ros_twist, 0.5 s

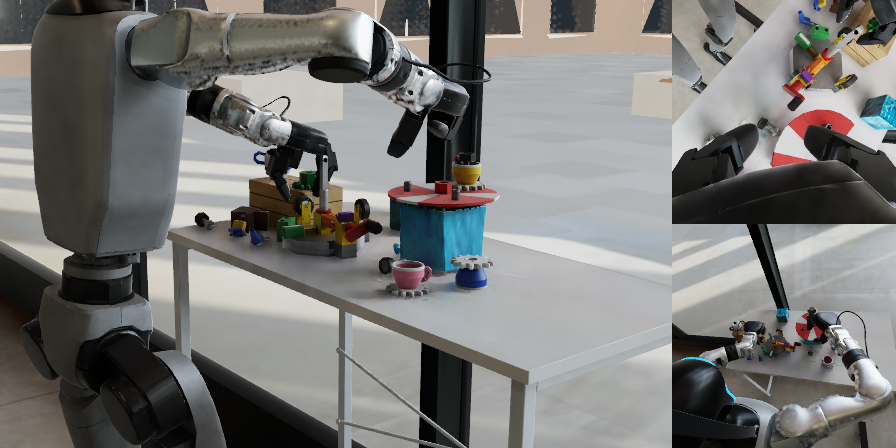R 338 -161 189, -5 57 -82, 82 49 29, 38, tips -26 55 126, -27 100 119, -53 38 50. L 386 107 74, 1 -2 -100, 98 -19 1, 45, tips 23 55 123, 26 106 126, 50 39 48. Camera -589 -1060 372, 65 72 -22, 74 -67 1

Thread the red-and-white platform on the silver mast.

right_twist: {linear: {x: 0.111, y: 0.025, z: -0.053}, angular: {x: -0.70, y: -0.18, z: 0.24}}
right_gripper: {position: 0.047}
right_thumb: {thumb_x: 0.000, thumb_y: -0.002, thumb_z: 0.000}
right_index: {index_x: -0.001, index_y: 0.002, index_z: 0.000}
right_middle: {middle_x: 0.000, middle_y: 0.000, middle_z: 0.000}
left_twist: {linear: {x: -0.066, y: 0.068, z: 0.140}, angular: {x: -0.67, y: -0.06, z: -0.40}}
left_gripper: {position: 0.052}
left_thumb: {thumb_x: 0.000, thumb_y: 0.000, thumb_z: 0.000}
left_index: {index_x: 0.000, index_y: 0.000, index_z: 0.000}
left_middle: {middle_x: 0.000, middle_y: 0.000, middle_z: 0.000}
